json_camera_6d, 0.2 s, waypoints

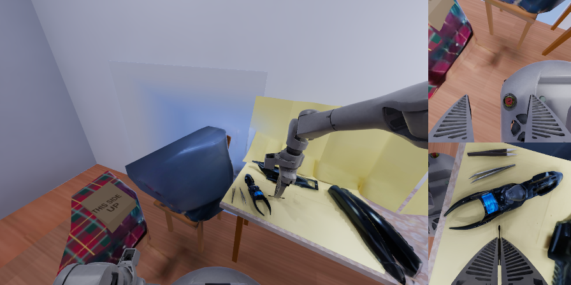R 286 240 785, -7 86 51, 24 -48 84, 2. L -271 541 641, -1 66 75, 100 0 1, 119. Base. Camera 627, 1 -87 -50
{"right": {"position": [0.286, 0.240, 0.785], "rotation": [-0.968, -0.184, 0.170, 0.240, -0.479, 0.844], "gripper": 0.002}, "left": {"position": [-0.271, 0.541, 0.641], "rotation": [-0.004, -0.752, 0.659, 1.000, 0.004, 0.011], "gripper": 0.119}, "base": [0.000, 0.000, 0.000]}

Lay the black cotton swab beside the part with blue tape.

{"right": {"position": [0.286, 0.243, 0.787], "rotation": [-0.968, -0.185, 0.170, 0.240, -0.481, 0.843], "gripper": 0.000}, "left": {"position": [-0.271, 0.541, 0.641], "rotation": [-0.004, -0.752, 0.659, 1.000, 0.004, 0.011], "gripper": 0.119}, "base": [0.000, 0.000, 0.000]}
